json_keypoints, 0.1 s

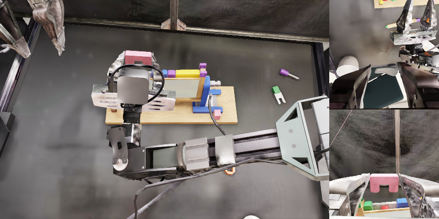R 162 51 225, 100 8 -1, 8 -99 -7, 52. L 71 167 361, -30 -21 -93, 8 -98 19, 45. Camera -168 -42 699, 42 5 -90, 11 -99 -1
{"right": {"points": [42.9, 41.7, 226.2, 159.7, 87.0, 227.1, 165.3, 15.2, 221.9]}, "left": {"points": [106.5, 192.0, 472.4, 73.3, 135.1, 366.9, 68.0, 198.7, 354.3]}}

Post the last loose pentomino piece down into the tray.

{"right": {"points": [38.8, 41.8, 208.2, 156.8, 68.7, 209.6, 159.7, 37.5, 209.0]}, "left": {"points": [106.5, 192.0, 472.6, 73.3, 134.6, 367.3, 67.9, 199.1, 354.5]}}
